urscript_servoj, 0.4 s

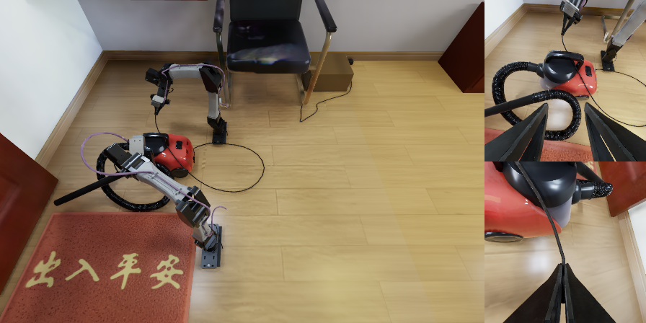R joints -13 85 75 -62 -42 -99, 325 -312 226, 38 59 -71, 91 -9 41, 3. L joints -33 89 96 -58 38 36, 266 60 332, 10 -79 -61, -99 -13 1, 50. Camera -146 661 1146, 0 -57 -82, -100 0 0
servoj([-0.2303, 1.4779, 1.3011, -1.0847, -0.7246, -1.7363]) # right
rq_move(245) # right
servoj([-0.5704, 1.5448, 1.6724, -1.0087, 0.6571, 0.6252]) # left
rq_move(113) # left

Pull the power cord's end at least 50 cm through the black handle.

servoj([-0.4825, 1.6573, 1.4032, -1.0489, -0.6601, -1.9127]) # right
rq_move(255) # right
servoj([-0.5392, 1.5039, 1.6678, -1.0832, 0.7123, 0.6853]) # left
rq_move(109) # left
